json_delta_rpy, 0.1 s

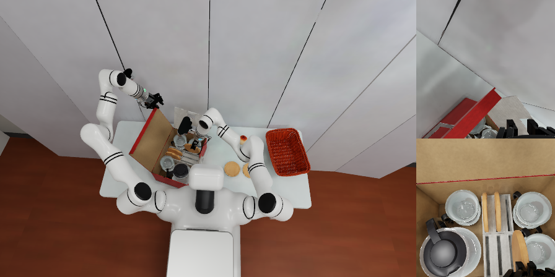R 369 89 186, 6 25 -97, 96 -27 -1, 7. L 483 258 391, 31 -30 -90, 52 -75 42, 22. Camera -180 -20 1355, 46 3 -89, 7 -100 1

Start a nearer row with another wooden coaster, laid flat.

{"right": {"position": {"x": -0.1, "y": -4.1, "z": 10.9}, "rotation": {"roll": 1.0, "pitch": -1.3, "yaw": 2.1}, "grip": 0.00}}
